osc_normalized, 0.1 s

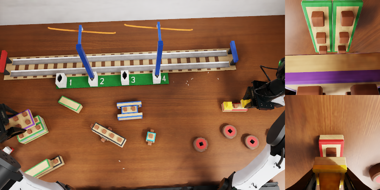R 320 -384 55, 1 28 -96, -100 3 0, 31. L 258 435 118, 23 -44 -86, 89 46 0, 64. Camera 29 22 899, 37 -1 -93, -4 -100 0

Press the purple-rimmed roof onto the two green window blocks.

[-0.001, -0.003, -0.009, 0.000, 0.000, 0.000, 1.00, -0.003, 0.002, 0.000, -0.008, 0.007, 0.003, 0.52]
